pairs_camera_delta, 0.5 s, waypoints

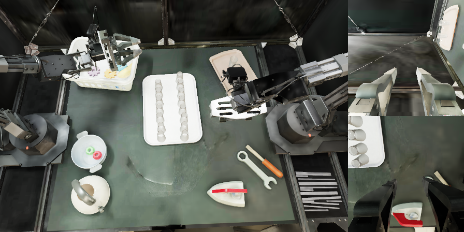R 175 6 728, -2 25 97, 100 -6 3, 45. L -116 -222 743, 93 -33 15, 0 41 91, 46. Camera 842, 0 -41 -91

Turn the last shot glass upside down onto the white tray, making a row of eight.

R: position x=+20 y=+3 z=+2 rotation rx=+0.3 ry=-0.5 rz=-0.6 grip=+1 | L: position x=+0 y=+1 z=+0 rotation rx=+0.0 ry=-0.3 rz=+0.0 grip=+1
